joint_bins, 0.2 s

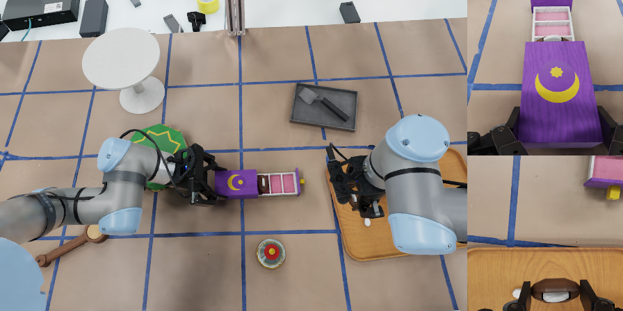R joints 85 -96 134 -129 -90 -102, 377 -271 87, -1 0 -100, 99 13 -1, 49. L joints -91 -112 -131 -25 45 87, 440 44 29, 0 -71 -71, -100 -1 0, 71. Camera 180 -19 796, 41 4 -91, -2 -100 -5

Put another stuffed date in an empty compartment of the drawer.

148 146 113 125 128 156 144 128 128 128 128 128 128 150
